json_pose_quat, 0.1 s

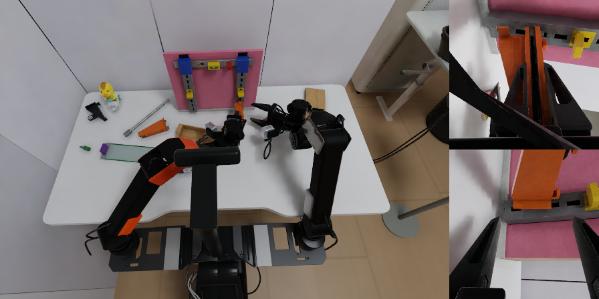R 428 -163 78, 52 85 -12, 25 -1 97, 67. L 409 -97 93, 95 -22 -20, 21 1 98, 16. Camera -147 -32 806, 49 -1 -87, -5 -100 -1
{"right": {"position": [0.428, -0.163, 0.078], "rotation": [0.110, 0.280, 0.695, 0.653], "gripper": 0.067}, "left": {"position": [0.409, -0.097, 0.093], "rotation": [0.505, 0.593, 0.499, 0.380], "gripper": 0.016}}

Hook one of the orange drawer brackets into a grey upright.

{"right": {"position": [0.427, -0.161, 0.079], "rotation": [0.110, 0.278, 0.697, 0.652]}, "left": {"position": [0.409, -0.098, 0.092], "rotation": [0.504, 0.593, 0.499, 0.381], "gripper": 0.001}}
